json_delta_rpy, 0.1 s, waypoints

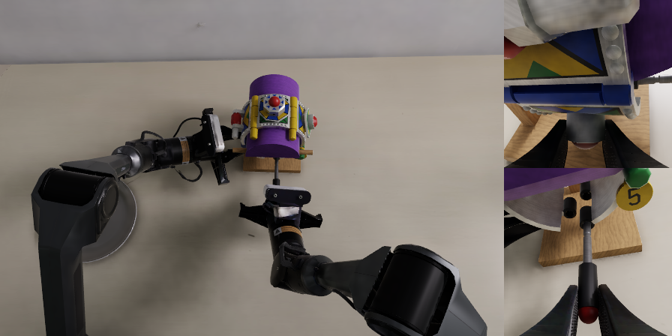R 333 -27 60, 84 10 -54, -5 -97 -25, 15. L 453 39 62, 31 -88 -35, -93 -22 -28, 26. Camera 10 -1 872, 43 3 -90, 1 -100 -3

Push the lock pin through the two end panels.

{"right": {"position": {"x": 2.0, "y": 6.1, "z": 6.4}, "rotation": {"roll": 0.1, "pitch": -0.2, "yaw": 0.1}, "grip": 0.00}, "left": {"position": {"x": 0.8, "y": -6.2, "z": 1.1}, "rotation": {"roll": -4.1, "pitch": 0.6, "yaw": 0.6}, "grip": 0.24}}
